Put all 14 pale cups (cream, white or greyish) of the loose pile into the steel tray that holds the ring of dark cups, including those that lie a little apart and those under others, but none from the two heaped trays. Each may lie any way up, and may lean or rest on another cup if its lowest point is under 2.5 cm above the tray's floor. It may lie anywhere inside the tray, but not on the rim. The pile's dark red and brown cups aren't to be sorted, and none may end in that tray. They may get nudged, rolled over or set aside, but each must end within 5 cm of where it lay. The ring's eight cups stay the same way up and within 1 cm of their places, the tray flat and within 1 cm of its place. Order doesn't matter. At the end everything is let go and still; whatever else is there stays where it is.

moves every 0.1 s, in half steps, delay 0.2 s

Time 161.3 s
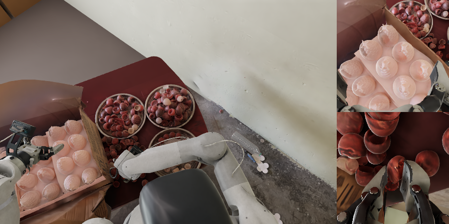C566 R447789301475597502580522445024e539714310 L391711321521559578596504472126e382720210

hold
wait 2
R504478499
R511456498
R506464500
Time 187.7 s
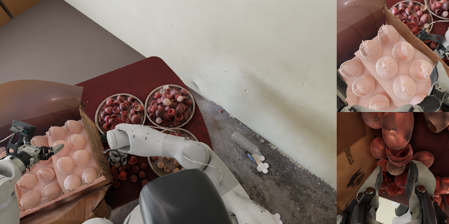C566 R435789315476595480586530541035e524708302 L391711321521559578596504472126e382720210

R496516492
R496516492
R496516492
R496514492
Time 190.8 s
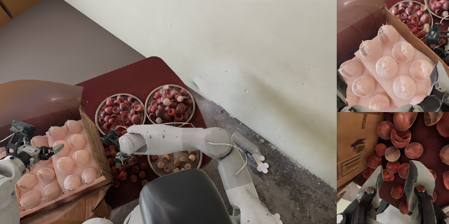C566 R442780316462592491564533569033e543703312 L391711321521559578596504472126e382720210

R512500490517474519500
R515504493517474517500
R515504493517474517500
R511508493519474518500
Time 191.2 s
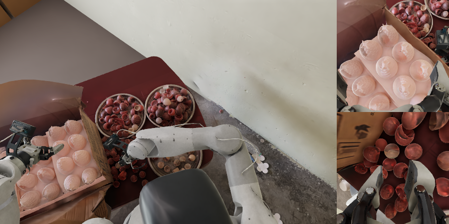C566 R444779315451587494545531584033e552704315 L391711321521559578596504472126e382720210

R507510492519474518500
R502512494516476514500
R497512497514478514500
R497510497511484510500e510516502
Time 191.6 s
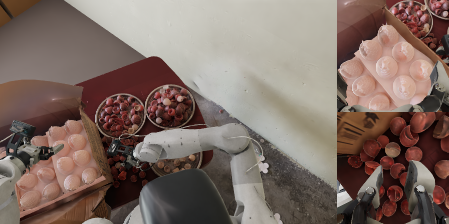C566 R445780314441581496525523594033e558704315 L391711321521559578596504472126e382720210

R498510495511484510500e512520502
R491508495512480515500
R493506495509484512500
R503508499503494503500
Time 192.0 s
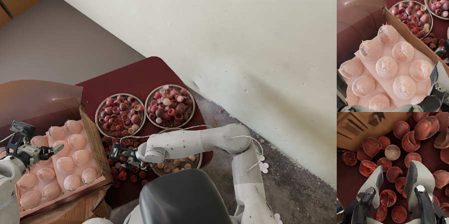C566 R444782314435575495510515598033e560706316 L391711321521559578596504472126e382720210

hold
hold
hold
hold
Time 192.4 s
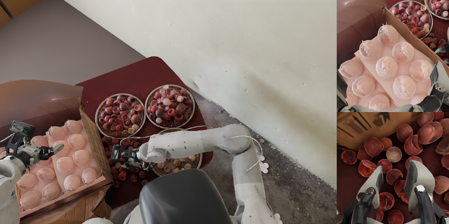C566 R444783314432574494505513599033e560708316 L391711321521559578596504472126e382720210

R488512498
R478520496498502499500
R477524494
R482520496
R487514500
R489512500
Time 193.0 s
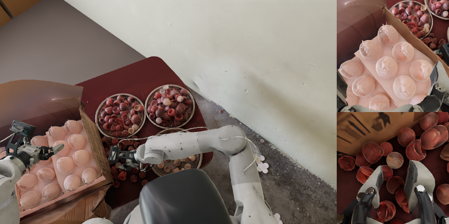C566 R440786313433574494505514599033e557710315 L391711321521559578596504472126e382720210

R489510500
R490510498
R492510499
R492510499
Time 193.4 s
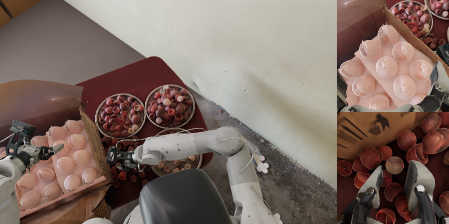C566 R438788313433574494506514599033e554711315 L391711321521559578596504472126e382720210

R494510498
R496508499
R501506498
R501504498
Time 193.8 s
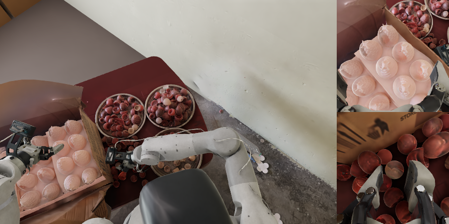C566 R437789313432573494506514599033e553712315 L391711321521559578596504472126e382720210

hold
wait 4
R501502498498502499468
R501502498498502499468
R502500501500500500476
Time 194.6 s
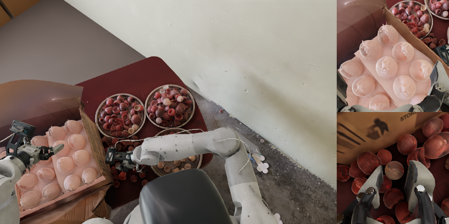C566 R436790313432573494506514599029e553713315 L391711321521559578596504472126e382720210

R502500501500500500476
R502500501500500500476
R533468503
R564434506
R543442509
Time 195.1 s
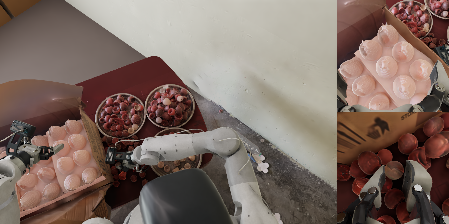C566 R438789312433574493506514599025e554712315 L391711321521559578596504472126e382720210

R508470503
R496492499
R496492501
R496492501
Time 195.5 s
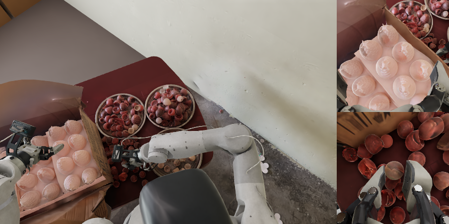C566 R445783313433574494506514599025e562707316 L391711321521559578596504472126e382720210

R496494501
R495494502
R497496501
R497496501
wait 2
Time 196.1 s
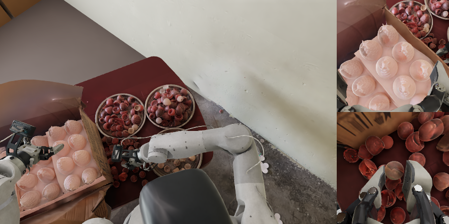C566 R445782313433574494506514599025e562706316 L391711321521559578596504472126e382720210

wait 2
R533466503500502494490
R567432508502502488490
R576432509507502486490
R569452504506502483490
R567464497505502481490e541468492
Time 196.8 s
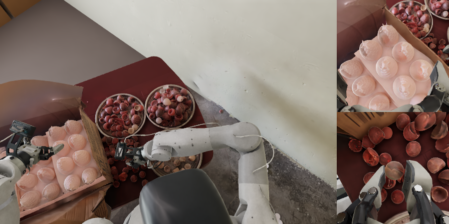C566 R453774314437577495509513599025e568701316 L391711321521559578596504472126e382720210

R542474502504502489490e528484493
R544488497504502489490
R563500496504502482490
R578500497505502481490
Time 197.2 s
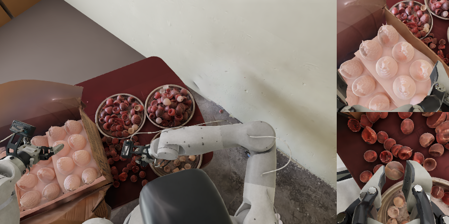C566 R464768314445584499512509599025e576693314 L391711321521559578596504472126e382720210

R554500498505502487490
R552502502505502487490e528496493
R566504505504502482490e533498491
R574500508505504481490
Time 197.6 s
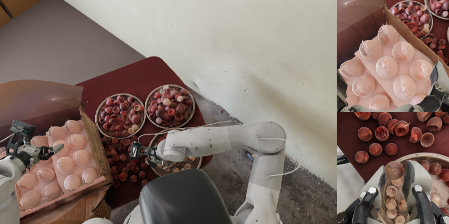C566 R476768314455589503514504599025e581689312 L391711321521559578596504472126e382720210

R549500505503502486490
R551502512503502486490
R566504518504502482490
R575502523507504481490
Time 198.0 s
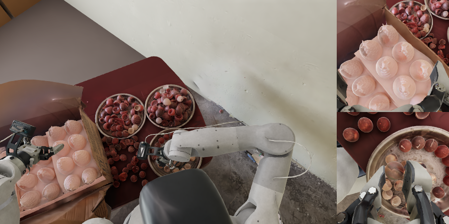C566 R488768316465594506516500599025e587687310 L391711321521559578596504472126e382720210

R550502516505502487490e524502492
R539526516503502486490e505514504
R534550517502502482490
R540560519504504478490
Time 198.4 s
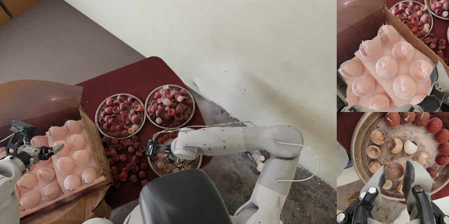C566 R499768319476597510518494598025e590685308 L391711321521559578596504472126e382720210

R524538509502502488490
R509534505501502492490
R502538507502502494490
R501540504500500494490
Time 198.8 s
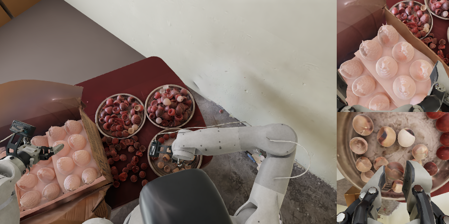C566 R504777322486598512519491598025e588687309 L391711321521559578596504472126e382720210

R501534503500500494490
R501526503e488522509
R501522503e493520508
R500518500499502497490
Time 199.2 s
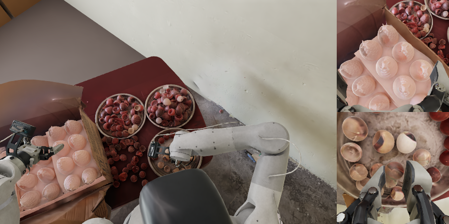C566 R504783323489599513518489598025e584689311 L391711321521559578596504472126e382720210

R499514502
R501516503501500496490
R503516503
R502516501
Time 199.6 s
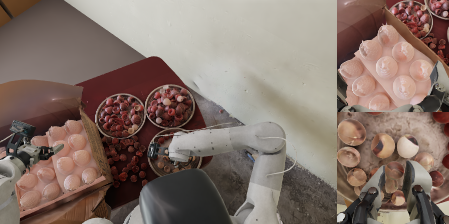C566 R503786324490599513519489598025e582692312 L391711321521559578596504472126e382720210

R502512501
R502506501
R504504501
R504502501
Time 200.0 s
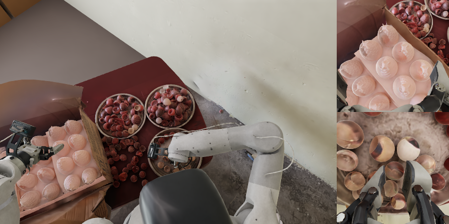C566 R503788324491599514519488597025e581692313 L391711321521559578596504472126e382720210

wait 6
R500502500501500498514
R500502500501500498511
R498500499500500500509
hold
hold
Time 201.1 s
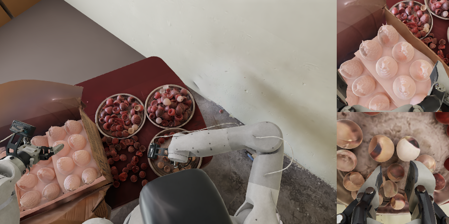C566 R504788324492599514519488597035e581692313 L391711321521559578596504472126e382720210

hold
R496472494498508499500
R494444487497514501500
R479450488496524505500
R474474488493532506500
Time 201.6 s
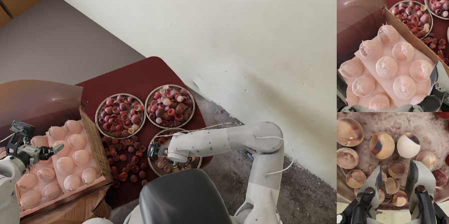C566 R504785323493599513523489597035e581692313 L391711321521559578596504472126e382720210

R470490489492534505500
R468494488492536505500
R468496488492536505500e486534510
R466498488493536508500e486536510
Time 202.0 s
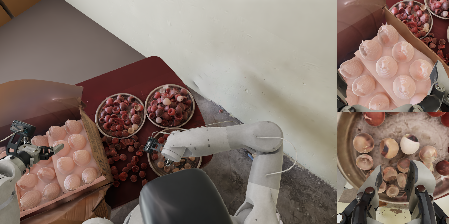C566 R499780321492599510545494589035e580692313 L391711321521559578596504472126e382720210

R465498485491536507500
R467498486492534505500
R466498489493534506500
R466498488491536507500
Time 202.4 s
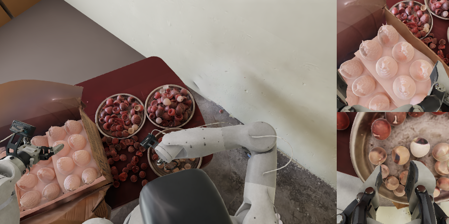C566 R493780319491599507567501574035e576697315 L391711321521559578596504472126e382720210

R467498486491536507500
R466498488491536507500
R475498499497538501500
R477498504497540501500e454430485
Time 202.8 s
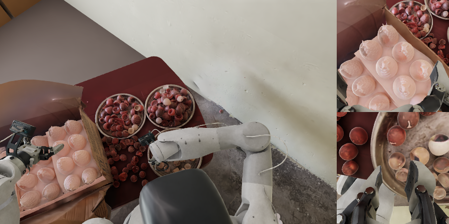C566 R486780315487599502583510554035e572699315 L391711321521559578596504472126e382720210

R476498502497536501500
R474498501497536503500
R472500494494536504500
R472500494494536504500e476488496
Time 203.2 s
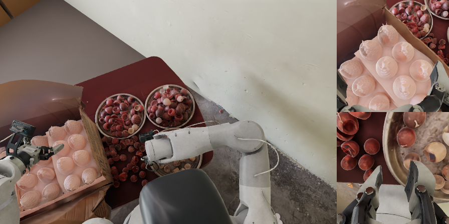C566 R481779314485599501595514529035e564687313 L391711321521559578596504472126e382720210

R472498494494536504500e473484492
R472498496496534505500
R472498496494534504500
R471500492494536504500e464466482
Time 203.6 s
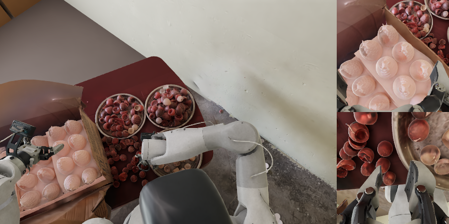C566 R475779312482598500598518501035e558685312 L391711321521559578596504472126e382720210

R470498493494536504500e461460477
R477498500497536503500
R477498500496534505500
R479500494497526503500
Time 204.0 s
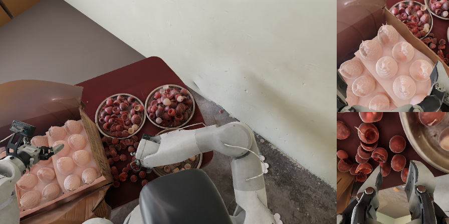C566 R469779309478598500594521475035e552681309 L391711321521559578596504472126e382720210

R482500496497522503500
R490500498497512501500
R494500500497510501500
R491500497497512501500
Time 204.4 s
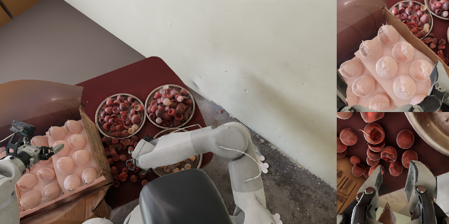C566 R465779308476597501588522457035e549680308 L391711321521559578596504472126e382720210

R489500496497514501500
R489500496497514501500e499520508
R489498496497514501500e504528512
R488498493497510503500
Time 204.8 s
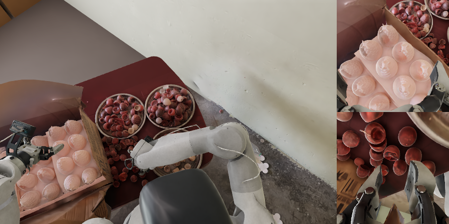C566 R463779308476597502583522449035e548680308 L391711321521559578596504472126e382720210

R493498495
hold
hold
hold
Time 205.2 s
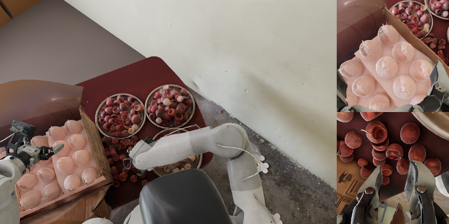C566 R462779308475597502580522445035e548684310 L391711321521559578596504472126e382720210

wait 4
R494516500
R490530498
R490536498
R494532500e498546512
R495526502e503548514
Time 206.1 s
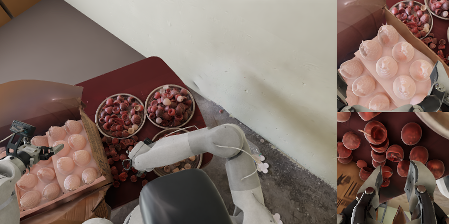C566 R460782307474597502580523444035e547686310 L391711321521559578596504472126e382720210

R495516496
R494510498
R495510502
R497512503e502528505
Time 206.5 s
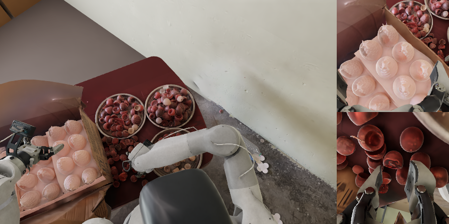C566 R460787307475597502580522444035e547693312 L391711321521559578596504472126e382720210

R497514501e504532508
R496512499
R496510501
R497506501
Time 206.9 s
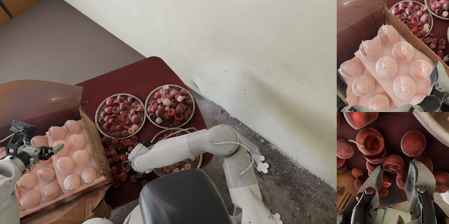C566 R459789307475597502580522444035e547696313 L391711321521559578596504472126e382720210

R500504500
hold
hold
R500502500500498500466
R500502500500498500466
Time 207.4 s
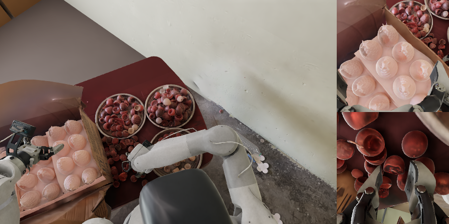C566 R458790307474597502580522444035e547697313 L391711321521559578596504472126e382720210

R502502501500500500474
R501502503500500500474
R499502502500500500474
R504490501
R506478500
R504480499
R498488499
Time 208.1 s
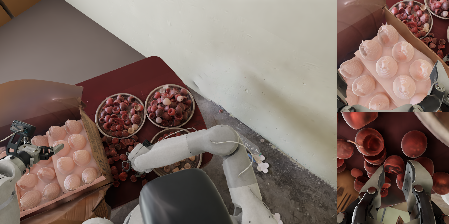C566 R459789307474597502580522445027e547697313 L391711321521559578596504472126e382720210

hold
hold
hold
hold
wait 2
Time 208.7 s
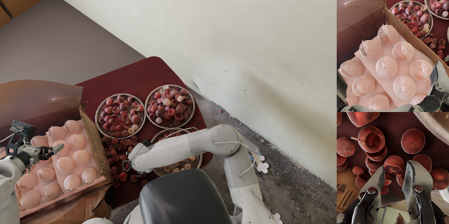C566 R459787307474597502580522445027e548696313 L391711321521559578596504472126e382720210

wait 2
R491472507494506498490
R481446512486512497490
R459456532489512500490
R452484538491510501490e473536499
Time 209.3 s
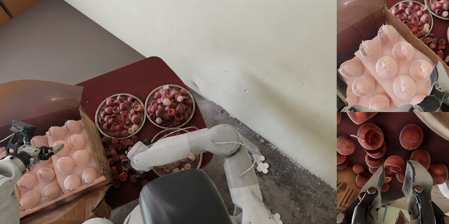C566 R459784307476597498579519442027e547696312 L391711321521559578596504472126e382720210

R457500529491510501490e473550499
R469502516493508502490
R477508511494506500490
R482514508494506500490
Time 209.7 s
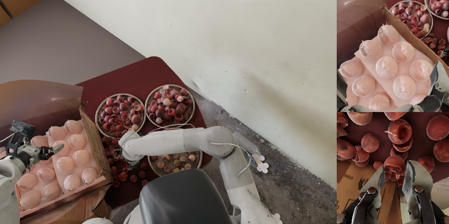C566 R451780313476597494575515436027e542699312 L391711321521559578596504472126e382720210

R484518509496506501490e490544498
R489516507e494546500
R487512500493502502490
R490510503496504501490
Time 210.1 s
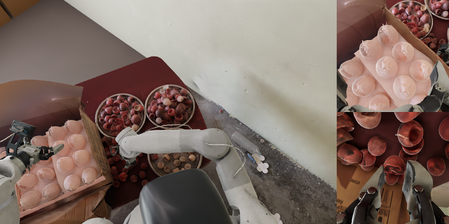C566 R448782315476597493573513433027e539704311 L391711321521559578596504472126e382720210

R490510505
R491510501496502499490e491530495
R492510504e493534495
R492506499
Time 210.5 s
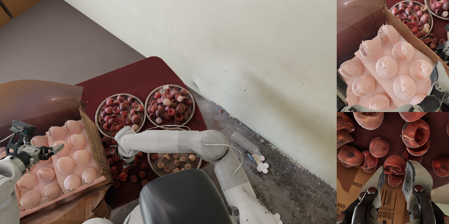C566 R446784316476597491572511431027e538708310 L391711321521559578596504472126e382720210

R494502498
hold
hold
hold
